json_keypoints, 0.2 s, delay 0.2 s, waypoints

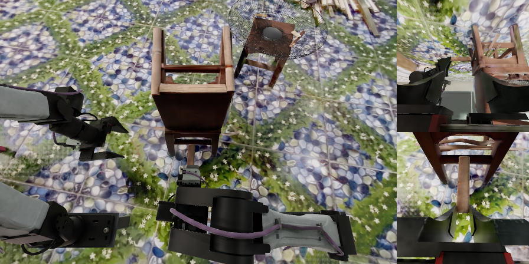R 168 17 171, 88 0 -47, 0 -100 0, 29. L 255 251 316, -1 -34 -94, 100 0 -1, 86. Camera 45 -2 899, 40 -2 -92, 0 -100 2
{"right": {"points": [62.5, 16.5, 227.7, 168.3, 40.8, 171.2, 168.3, -7.7, 171.1]}, "left": {"points": [255.5, 292.0, 429.0, 307.7, 250.9, 315.8, 201.4, 250.9, 316.7]}}

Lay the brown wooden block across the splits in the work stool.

{"right": {"points": [64.0, 11.7, 224.9, 172.0, 19.4, 172.3, 171.8, -0.6, 172.7]}, "left": {"points": [256.0, 292.4, 428.9, 308.2, 251.0, 315.6, 201.2, 251.0, 316.9]}}
